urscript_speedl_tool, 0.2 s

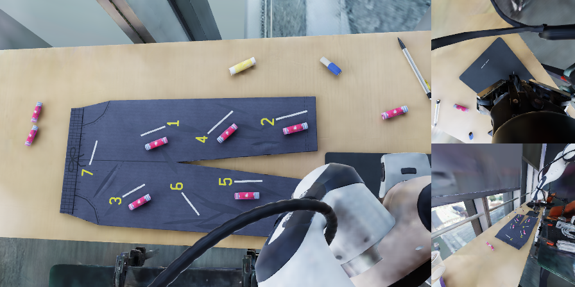R 180 834 6, 1 100 0, -70 0 -71, 9. Camera 850, -17 97 18, 99 17 0

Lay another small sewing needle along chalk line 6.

speedl(in_tool([0.000, -0.001, -0.024, 0.01, 0.01, 0.00]), a=5)
rq_move(255)
